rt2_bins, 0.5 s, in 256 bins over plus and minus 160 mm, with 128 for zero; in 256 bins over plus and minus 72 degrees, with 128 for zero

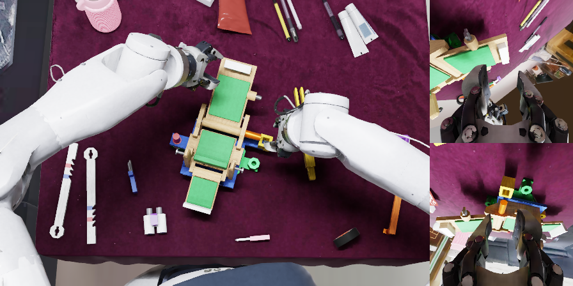R 427 -104 146, 17 21 -96, -98 10 -15, 32. L 559 31 203, 34 -51 -79, 78 -33 54, 41. Camera 118 21 1326, 24 0 -97, 2 -100 0

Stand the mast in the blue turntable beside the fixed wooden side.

0 100 65 126 108 93 182 166 88 164 147 148 77 91 114
